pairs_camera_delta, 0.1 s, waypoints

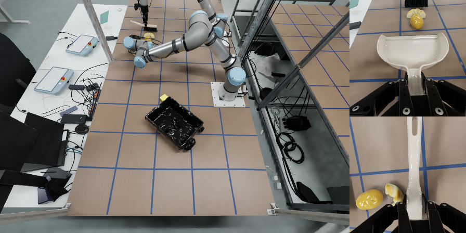R -297 -950 1566, -4 62 78, 8 -78 63, 35. L -313 -551 1326, 0 -15 99, 100 5 1, 30. Camera 999, 3 -48 -87

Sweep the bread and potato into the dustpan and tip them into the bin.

R: position x=+0 y=+1 z=+0 rotation rx=-0.2 ry=+0.2 rz=+0.5 grip=-35 | L: position x=+22 y=-40 z=+35 rotation rx=+0.2 ry=+1.3 rz=+2.8 grip=-30
